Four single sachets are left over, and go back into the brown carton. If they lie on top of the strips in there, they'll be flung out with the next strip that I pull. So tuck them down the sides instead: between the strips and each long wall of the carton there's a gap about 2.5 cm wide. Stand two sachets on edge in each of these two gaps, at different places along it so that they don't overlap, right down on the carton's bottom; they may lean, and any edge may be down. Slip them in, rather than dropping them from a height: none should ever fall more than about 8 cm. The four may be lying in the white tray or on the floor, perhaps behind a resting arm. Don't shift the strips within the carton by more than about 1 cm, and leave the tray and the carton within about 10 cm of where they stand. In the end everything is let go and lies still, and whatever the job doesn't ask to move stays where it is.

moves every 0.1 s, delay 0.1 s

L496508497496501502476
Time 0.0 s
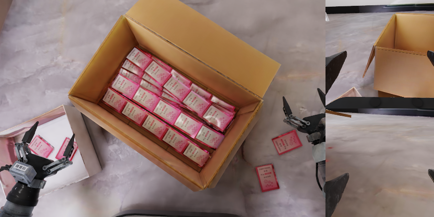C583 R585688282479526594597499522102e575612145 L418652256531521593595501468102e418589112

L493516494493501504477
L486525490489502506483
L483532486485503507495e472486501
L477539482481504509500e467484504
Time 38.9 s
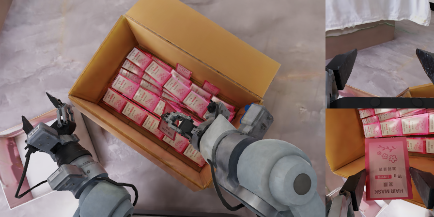C583 R486651256444580523562559449059e573617164 L410637268433526570572499570078e417608136

R456502506493487504508 L498500499
R460504504493489503500 L498500499
R471512505495493501500e497496540 L498499499
R481518507497496500500e509492534 L498499499
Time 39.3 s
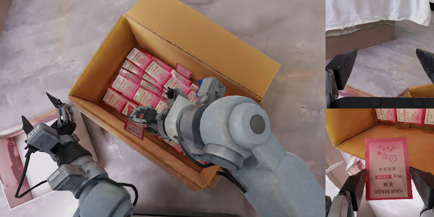C583 R466652257435576504566559453059e569618184 L410637268433526570572499570078e417608136

R491532507499497498500 L498500499
R490539507 L498500499
R490539505e503497511 L498499499
R491534504e506495514 L498499499
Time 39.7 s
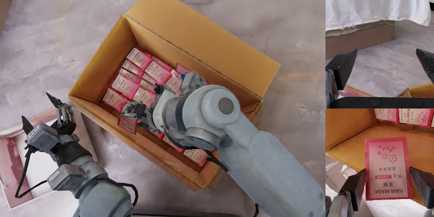C583 R460664259435576501568558455059e570617192 L410637268433526570572499570078e417608136

R494530503 L498500499
R493527500 L498500499
R491520497 L498499499
R492516495e504497508 L498499499
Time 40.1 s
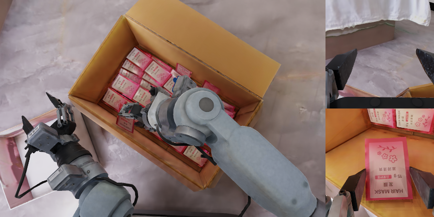C583 R456676260436577500568558455059e569616196 L410637268433526570572499570078e417608136

R492512492e507496508 L498500499
R493509490 L498500499
R496504494 L498499499
R499501498 L498499499
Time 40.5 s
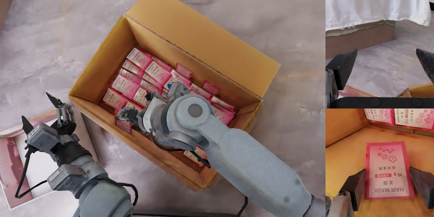C583 R453680258436577501568557455059e570615198 L410637268433526570572499570078e417608136

Re506497505 L498500499
Re506497505 L498500499
L498499499
L498499499
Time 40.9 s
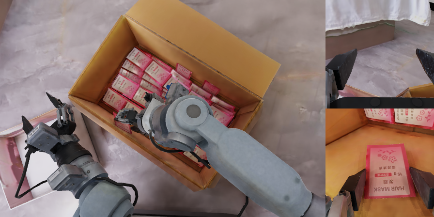C583 R452680257436577500568557455059e570615199 L410637268433526570572499570078e417608136

L498500499
L498500499
L498499499
L498499499
L498500499
L498500499
L498499499
L498499499
L498500499
L498500499
L498499499
L498499499
L498500499
L498500499
L498499499
L498499499
L498500499
L498500499
L498499499
L498499499
L498500499
R500509502496499499500 L498500499
R499519503492497499500 L498499499
R501527505491497494500 L498499499
R503530504492499490500e482492528 L498500499
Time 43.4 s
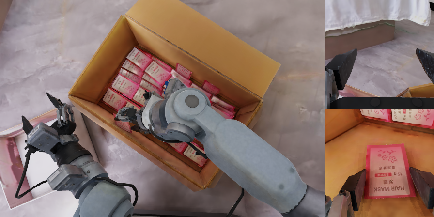C583 R452684257437577493570553453059e567614203 L410637268433526570572499570078e417608136

R499529501492500488500e479491530 L498500499
R501532499492499486500 L498499499
R500528499496500491500 L498499499
R501525500501501495500 L498500499
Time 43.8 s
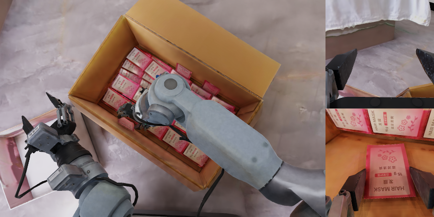C583 R452695258449585484577537448059e558612212 L410637268433526570572499570078e417608136

R504522498505503495500 L498500499
R500518495508504494500e504500498 L498499499
R498509494505501496520e504499502 L498499499
R500503495501498498520 L498500499
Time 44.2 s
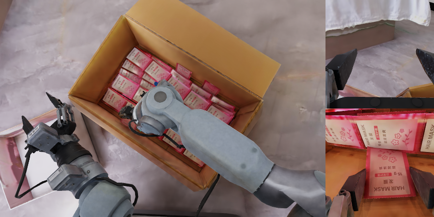C583 R452703258456589493578535447064e557612212 L410637268433526570572499570078e417608136

R500500500500499500515 L498500499
L498499499
L498499499
L498500499
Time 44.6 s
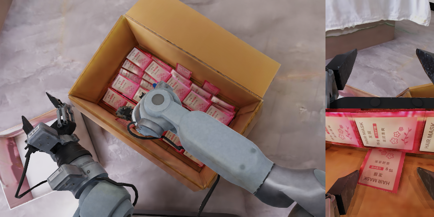C583 R452703258456589493578535448078e558612213 L410637268433526570572499570078e417607136

L498500499
L498499499
L498499499
L498500499
L498500499
L498499499
L498499499
L498500499
L498500499
L498499499
L498499499
L498500499
L498500499
L498499499
L498499499
L498500499
L498500499
L498499499
L498499499
L498500499
L498500499
L498499499
L498499499
L498500499
L498500499
L498499499
R504491501501501500500 L498499499500501500500
R507482502 L497500499
R514476508502504502500 L496499498500502500500
R518474512503507504500 L497499499
R531480518506513506500 L497499499500502500500e499495493
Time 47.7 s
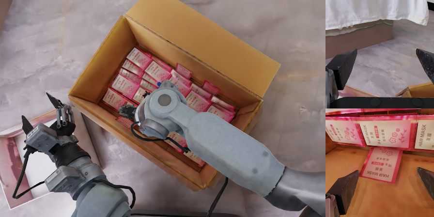C583 R457697260454589496576537446078e564612211 L410637268435526571573499568078e416606135

R536484523509517507500e547498474 L497499500501503500500e498495492
R543490523511521505522e543498467 L496499498
R541490524512523503522 L496499498500501500500
R536489518511523501515 L497499499
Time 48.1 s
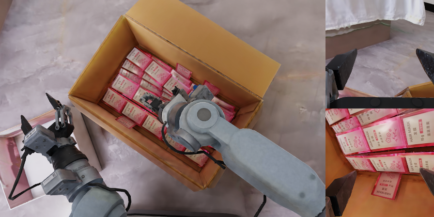C583 R473692270451584522556550434091e580611200 L410637268437526573575498566078e415605134

R534488516512523500500 L497499499500501501500
R531485513512523498500 L498499499
R532484510511523496500 L498499499
R529479510511523496500 L498499499
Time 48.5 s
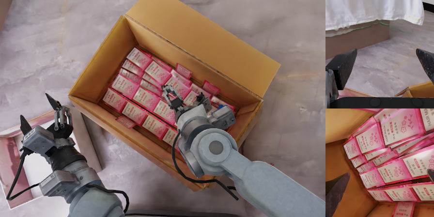C583 R490686279470578555531562428100e583613184 L410637268438526574576498565078e414604133

R529477508511523495500e479512462 L498499499
R529476505510520495500e474512461 L498499499
R531478501508520495500 L498499499
R535475502507517494500 L498499499
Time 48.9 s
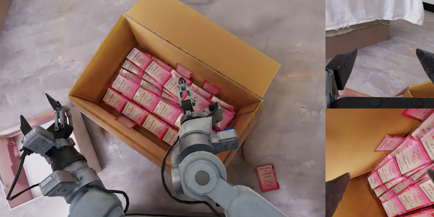C583 R502678282493570571517571431100e577616173 L410637268438526574576498565078e414604133

R532471501506514495500 L498499500
R543467498504513494500e478502462
R550464495503512493500e488498468
R554461493501509493500
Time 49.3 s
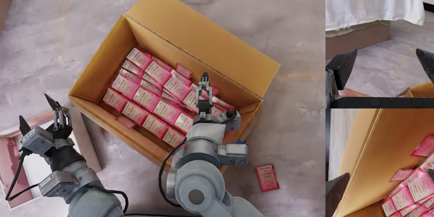C583 R518665282515564576512575435100e570618161 L409637267438526574576498565078e414604133

R555461490499506493500
R556467489497504492500e504492474
R554475487495502492500e497493469
R550494481492504494500
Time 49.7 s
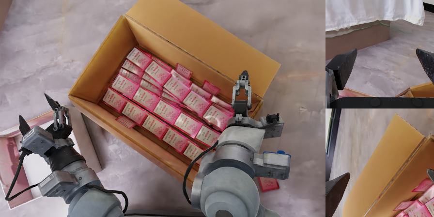C583 R540652278528563572517571431100e572615152 L409637267438525574576498565078e414604133

R546504482491504494500
R540523477488504494500e496496486
R538535474487505493500e489498485
R531549465484506494500
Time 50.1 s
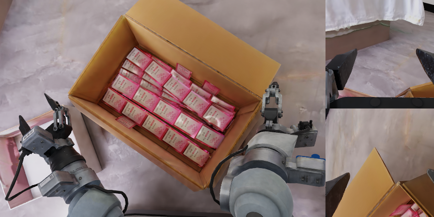C583 R558657269538570560519558421100e573613146 L409637268438525574576498565078e414604133

R526554463484505495500
R519554459484503497500
R516554455484502499500e495496487
R512549450484501500500e497494483
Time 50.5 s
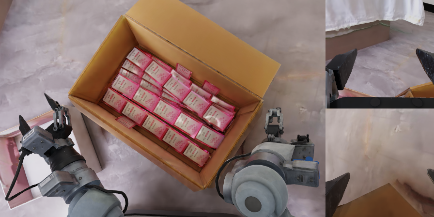C583 R567678254545580541517538409100e571612141 L409637268438525574576498565078e414604133

R508547446484500501500
R505544444484498502500
R505542443485497502500
R503539447487496502500
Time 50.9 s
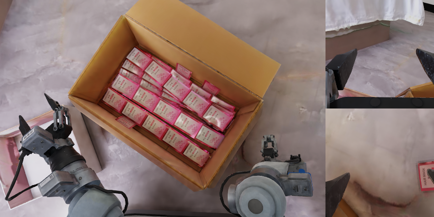C583 R569698230541589521518515403100e572608134 L409637268438525574576498565078e414604133

R502538451488496502500
R503535462490497502500
R503533471493498502500
R503527484496499501500
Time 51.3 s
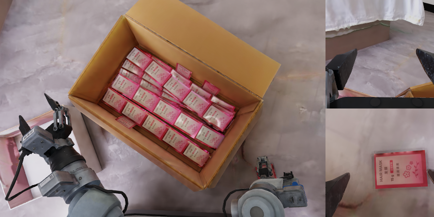C583 R569713214537592511522503403100e574606131 L409637268438525574576498565078e414604133

R504522490
R502512498
R500504500e505501504
Re506500504
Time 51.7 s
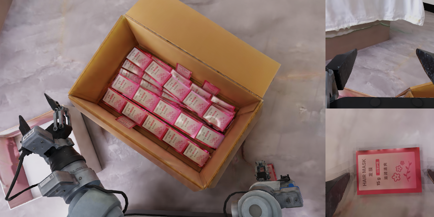C583 R570719211537592509522500403100e574606132 L409637268438525574576498565078e414604133

hold
hold
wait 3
R499502499500500500494
R498504497500500500494
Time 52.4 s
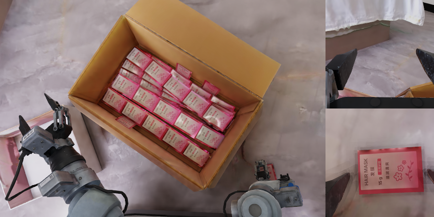C583 R570719212537592509522501403100e575606132 L409637268438525574576498565078e414604133

R498504498
R498503499
R499503500e506501505
R499503501e507501506
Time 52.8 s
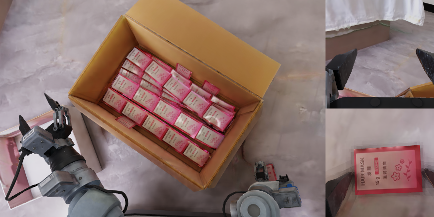C583 R569720211537593509522500402095e575606133 L409637268438525574576498565078e414604133

R500503502
R500500500
hold
R500499500
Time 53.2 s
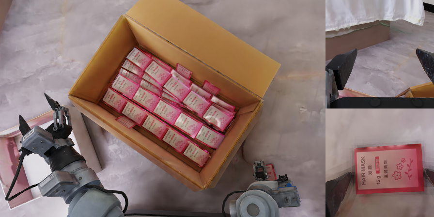C583 R569720211537592509522500403096e576607134 L409637268438525574576498565078e414604133

hold
R499498500500500500481
R499497500500500500482
R499498501500500500487
R499498500500500500495
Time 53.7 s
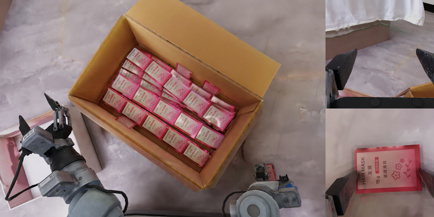C583 R569719211537592509522500402081e576606134 L409637268438525574576498565078e414604133

R500498500
R499498500
R500499500500500500506
hold
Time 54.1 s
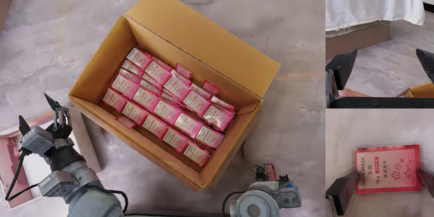C583 R569719211537592508522500402081e577606134 L409637268438525574576498565078e414604133

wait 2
R499492507
R499485514
R496473526503500502500
R494464531504501503500
R489453536506501505500
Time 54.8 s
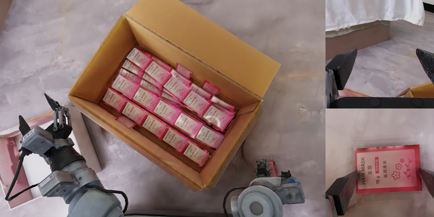C583 R568712216536593509522501402081e578607135 L409637268438525574576498565078e414604133

R484446539509502506500
R484441539511502506500
R484439537512501506500e494500495
R485438535513499506500e493499493
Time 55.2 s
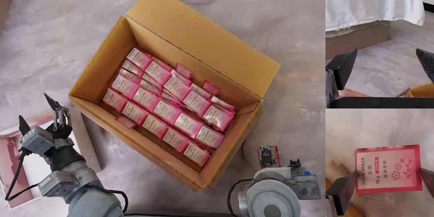C583 R562687232529593521519516403081e579606135 L409637268438525574576498565078e414604133

R483439532513499507500
R479443529512497509500
R474446528511495510500
R465452526509492512500
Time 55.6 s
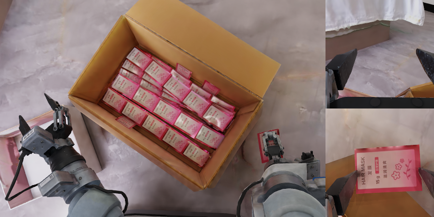C583 R554668242518592535520531407081e578606135 L409637268438525574576498565078e414604133

R455456525508489514500e497507511
R448465521506486515500e498508514
R441471517504484517500
R440483511503481515500
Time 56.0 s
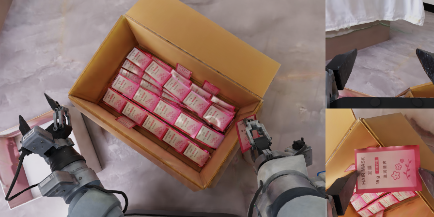C583 R534653250491590543528544414081e578608139 L409637268438525574576498565078e414604133

R440492506503479513500
R441502496499476510500e514505528
R444505492498475508500e516505536
R451503491497475506500
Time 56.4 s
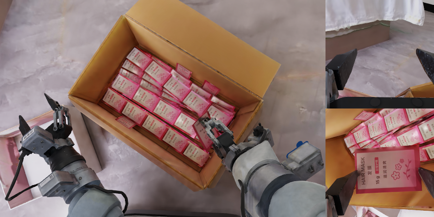C583 R509650251461585536545551427081e581611149 L409637268438525574576498565078e414604133

R456501488495475506500
R464499490494477505500e512503551
R469499492494480504500e515499554
R477504495496483502508
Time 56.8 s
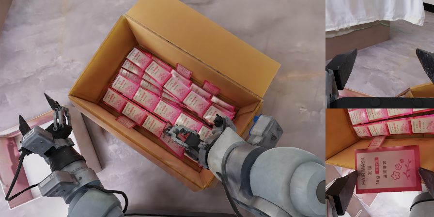C583 R491649245445582512563551442081e584613166 L409637268438525574576498565078e414604133

R479506495496486502500
R484512497496491502500e509494532
R487516501498494501500e515491529
R493530503499497499500
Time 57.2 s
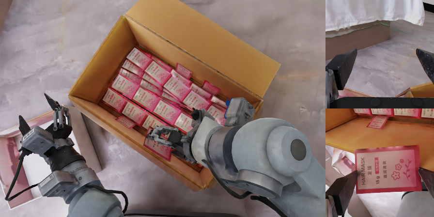C583 R482652243441581498571551451081e587613179 L409637268438525574576498565078e414604133

R489537504
R491539503e497501505
R491536501e498500507
R493531501
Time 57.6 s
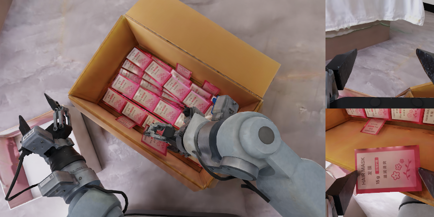C583 R478667245441581497571551452081e587612183 L409637268438525574576498565078e414604133

R492528499
R490522497
R491518495
R490513492
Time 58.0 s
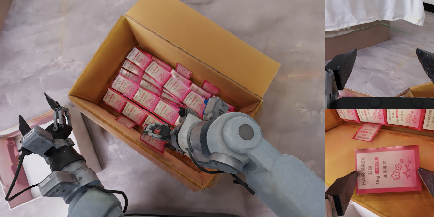C583 R476676245441581497572550452081e585613184 L409637268438525574576498565078e414604133

R490511489
R494506492
R497502495
R498500498
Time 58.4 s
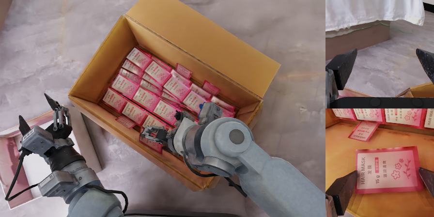C583 R474679244441581497572550452081e583614183 L409637268438525574576498565078e414604133

R498500498e502499504
R498500499e502499504
R498500499
R498500499
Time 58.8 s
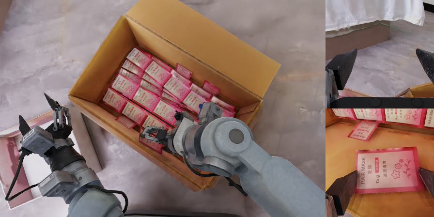C583 R474679243441581497572550452081e584614183 L409637268438525574576498565078e414604133

R498500499
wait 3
R497504497
R495509496
R497516497498499499500
R499520498496498499500
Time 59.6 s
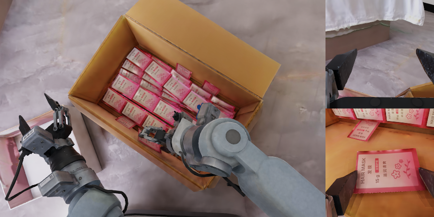C583 R472681243441581497572550452082e582614184 L409637268438525574576498565078e414604133

R501524500492497496500
R504528503490497493500
R502531504490499489500
R503534503490500485500e474499536
